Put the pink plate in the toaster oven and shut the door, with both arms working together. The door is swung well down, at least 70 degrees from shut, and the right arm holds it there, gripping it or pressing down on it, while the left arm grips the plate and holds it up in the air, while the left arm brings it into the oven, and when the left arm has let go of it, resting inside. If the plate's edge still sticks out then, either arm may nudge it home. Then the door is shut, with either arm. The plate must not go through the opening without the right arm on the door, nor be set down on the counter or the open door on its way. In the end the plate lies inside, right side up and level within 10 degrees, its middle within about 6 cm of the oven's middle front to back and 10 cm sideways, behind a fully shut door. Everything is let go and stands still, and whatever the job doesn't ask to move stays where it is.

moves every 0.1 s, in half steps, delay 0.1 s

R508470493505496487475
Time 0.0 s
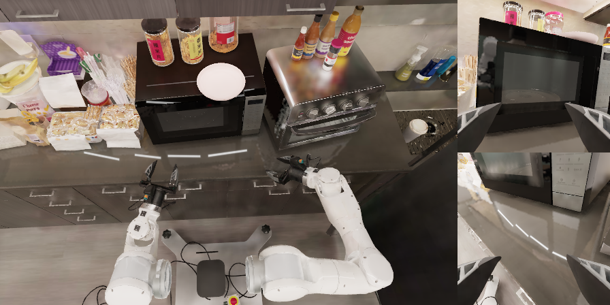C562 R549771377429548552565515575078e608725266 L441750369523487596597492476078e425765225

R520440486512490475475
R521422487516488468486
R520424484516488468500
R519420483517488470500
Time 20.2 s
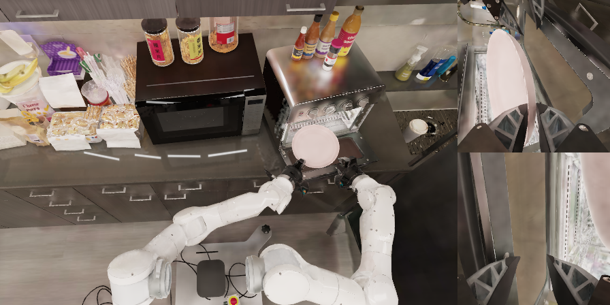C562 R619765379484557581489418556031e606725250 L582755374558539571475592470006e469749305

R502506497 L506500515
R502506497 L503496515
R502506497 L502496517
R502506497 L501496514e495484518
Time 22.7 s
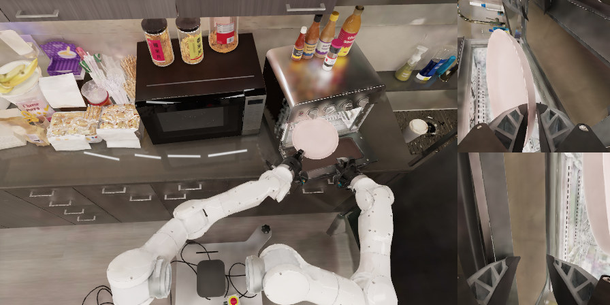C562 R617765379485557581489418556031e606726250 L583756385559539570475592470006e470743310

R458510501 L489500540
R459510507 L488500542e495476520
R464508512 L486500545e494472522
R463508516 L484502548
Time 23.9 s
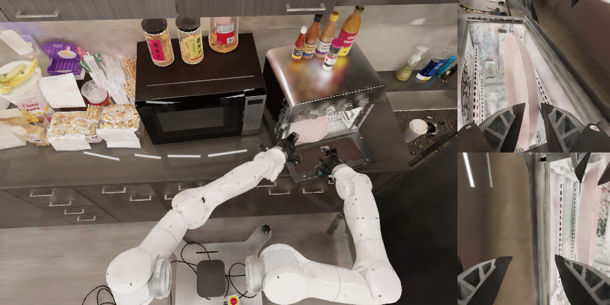C562 R602765390484557581490418556053e609720258 L578756403559539571475592470019e470734316

R496500516498500499512 L496502503
R498502503498500499508
R496502507500500500505 L500502500500500500495
R495504513 L499502502500500500495
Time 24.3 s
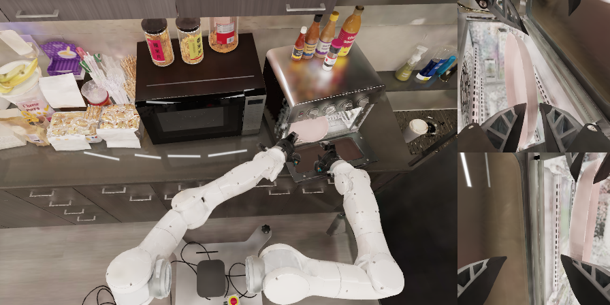C562 R601765394484557581489418556065e610716263 L578756403559539571475592470014e470733317

R494504515498500499505 L500492512499500502495e501478510
R493502517498500499505 L502484522499500502495e508468511
R494502510500500500507 L500486516502500501495
R497504501500498500506 L500498504500500500495
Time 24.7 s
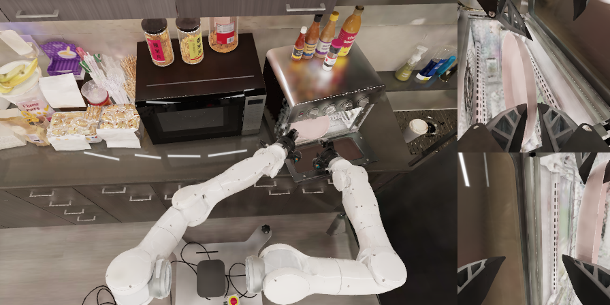C562 R600765397485557581489418556068e610713265 L578754406559539571475592470009e471730318

R501504494 L500500500500500500526
R501504489 L500500500500500500527
R500506491 L492494489500500500517
R498506495 L484490475
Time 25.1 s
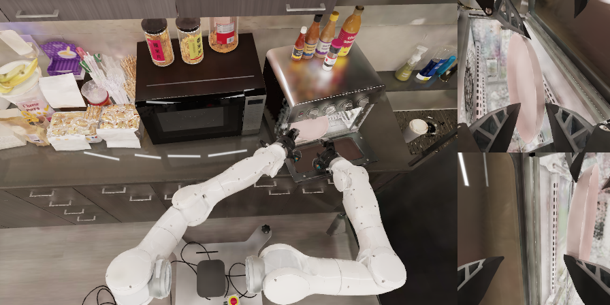C562 R601764396484557581489418556071e610713265 L578753406559539571475592470031e470730318

R497506496 L476484457e445512520
R497506496 L472476443e438508520
R497506496 L479476452
R489506499 L480478450
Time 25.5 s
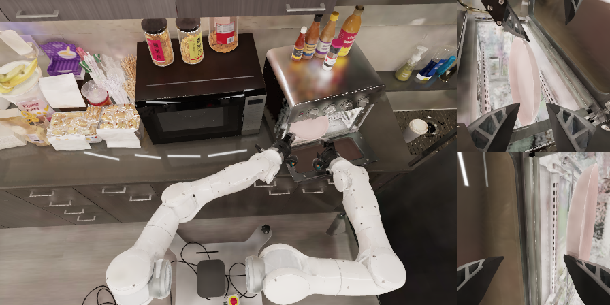C562 R601764396484557581489418555071e610713265 L572750398558539571475592469032e460732321

R484504500 L471480445
R478502502 L472478443
R472494509 L473476441
R467488518 L469474441
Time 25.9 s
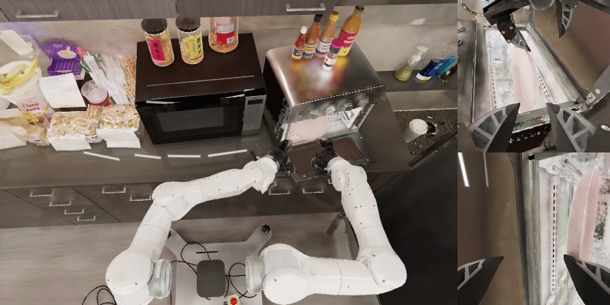C562 R598765397485558580490418557072e610711266 L565745386558540571475592469032e451734323

R475488516 L481482460
R473492524504500500505 L490490474
R469496535508500502505 L485494478
R472504537507496499500 L490494485e497516494
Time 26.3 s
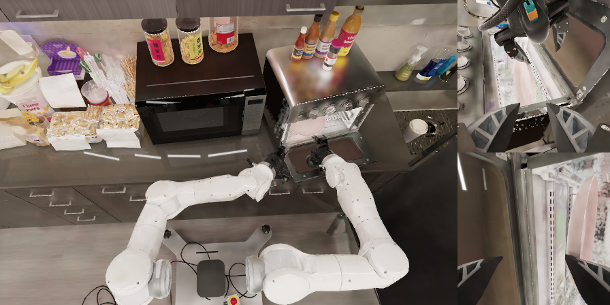C562 R592765401484556581491417555076e610705272 L562742379559539571475592469032e447734324

R487508536506498497500 L497498494e504522489
R493506521
R493506517503500499500
R494506519
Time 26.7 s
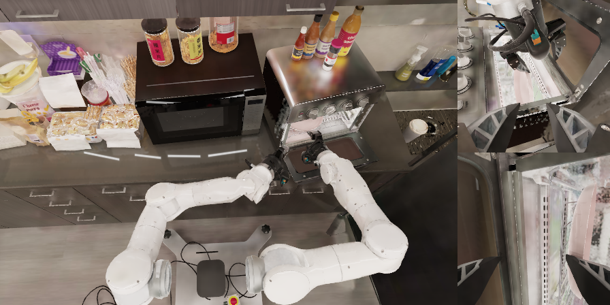C562 R591765407484553583490415552076e609696280 L561742378559539571475592470032e446736323

R493508512
R497506498 Le508516491
R500506488 Le509520489
R502506485
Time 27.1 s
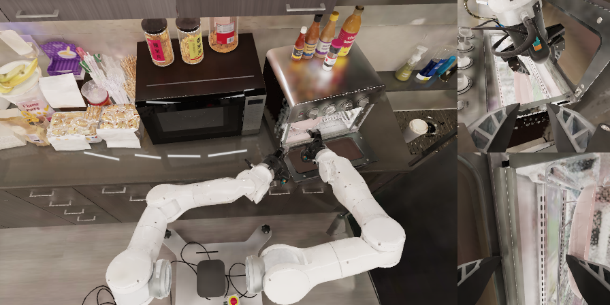C562 R590765408484552584490415551076e608695282 L561742378559539571475592470032e447737322

R503506483496500500500
R502506480
R501506482495500502500
R499506486 Le508516491
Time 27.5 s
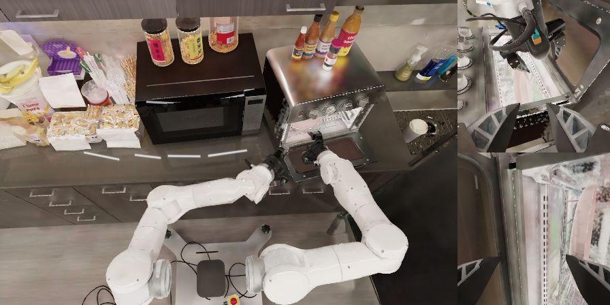C562 R591765405484554583489416553076e609697279 L561742378559539571475592470032e447739321

R498506492 Le508516491
R496508495
R496508495
R496508495
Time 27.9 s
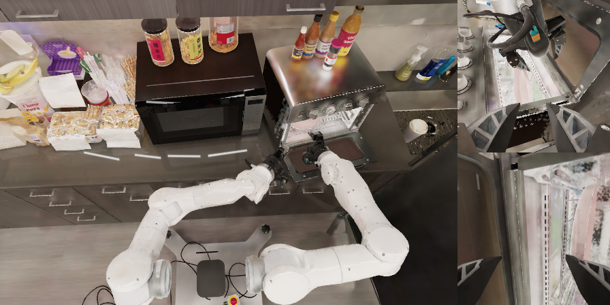C562 R592765405484554583490416553076e610702275 L561742378559539571475592470032e448740320

R496508495
R496508495
R496508495
R496508495
R496508495
R496508495
R496508495
R496508495
R496508495
R498494478500506516500
R501480462501512531500
R508470449502516538460
R515464444503516539460
R513462468509510525460
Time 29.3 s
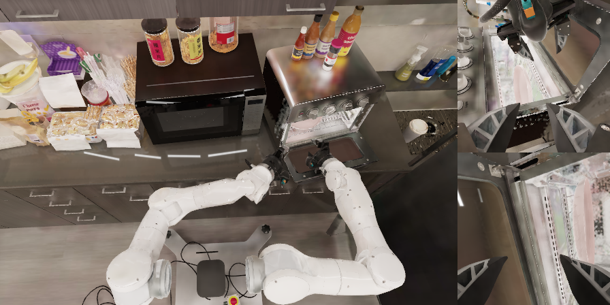C562 R593764395481553582510418556053e610716264 L561742378559539571475592470032e448740320

R522474469508510523460
R533482454505512528469
R530486464503512523487
R531486465506512522500
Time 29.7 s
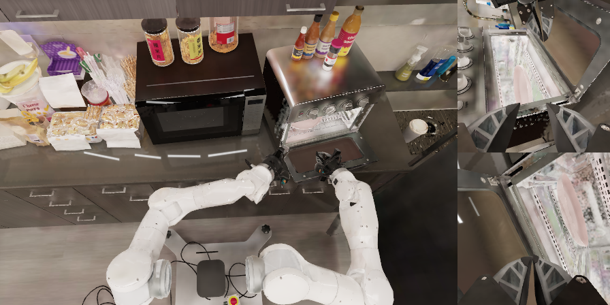C562 R599761386479548585531421552000e604730251 L561742378559539571475592470032e448740320

R535484453505512528500
R532490463503512523500
R536488465504512521500
R541488452505514528500
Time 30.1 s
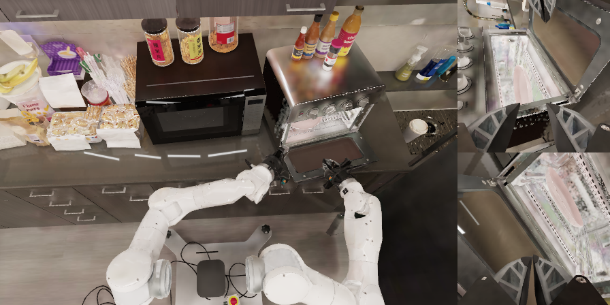C562 R604760378477543587546426549000e600735244 L561742378559539571475592470032e448740320

R537490463504512521500
R536492465503512523500
R539490455505516532500
R546512455504520537500
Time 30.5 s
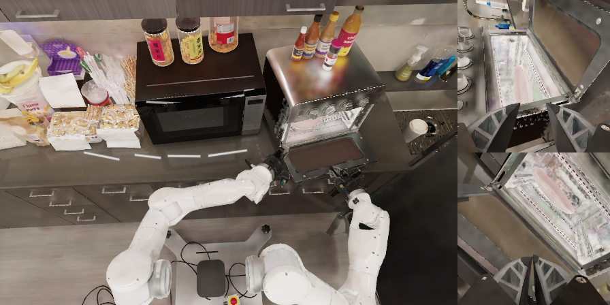C562 R611760368476537590566439543000e595740237 L561742378559539571475592470032e448740320

R542526462504518534500
R526516478503510520500
R516518493503508515500
R511524501504510518500
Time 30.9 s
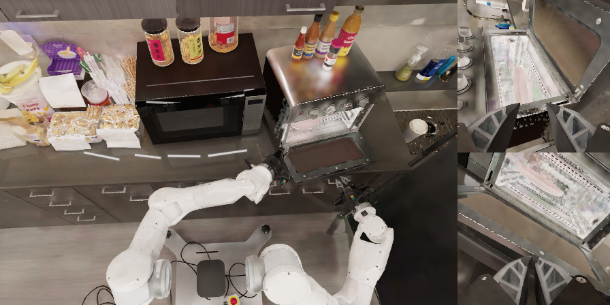C562 R616765363478533592579451537000e591744234 L561742378559539571475592470032e448740320

R512528500503512520500
R509518500503508515500
R508512502504508514500
R508508502503508511500
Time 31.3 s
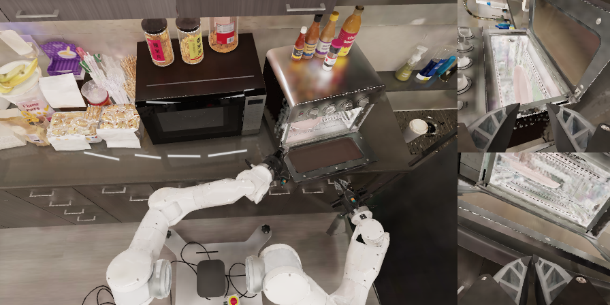C562 R617772362479529593587462531000e588747234 L561742378559539571475592470032e448740320

R508508502503506511500
R509506505503506511500
R507506504503506511500
R507506504501506510500
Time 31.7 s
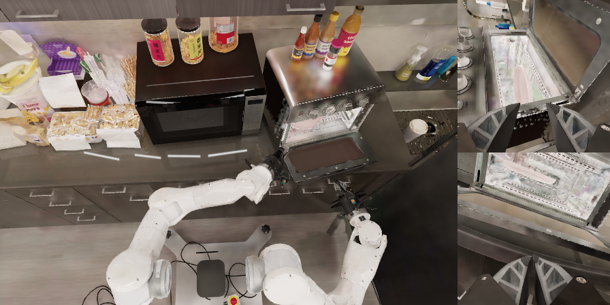C562 R618774362480528594590468529000e587748235 L561742378559539571475592470032e448740320

R508504502502506508500
R507496504503504502500
R507494504
R505490503
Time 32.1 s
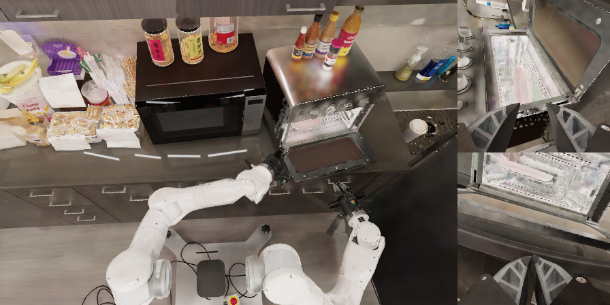C562 R618776362481527594592472527000e586749235 L561742378559539571475592470032e448740320

R505490503
R506490506
R504490505
R505490503
R505490503
R504490505
R504490505
R504490505
R505490503
R505490503
R505492503
R504492505
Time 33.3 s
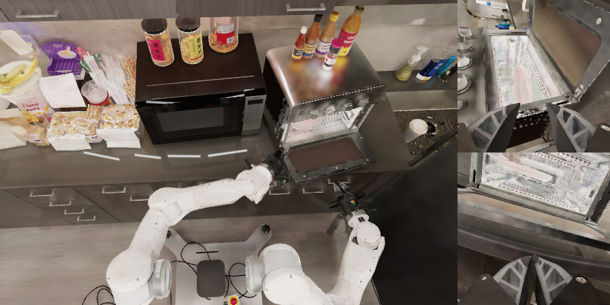C562 R618776362481526595592472526000e586750236 L561742378559539571475592470032e448740320

R503492504
R503492502
R503494502
R503492502
R503492502
R503494502
R503494502
R503494502
R500500528498506515500
R496506553495510529500
R490506554495508534500
R492502543496508532500
R498480524495506520500
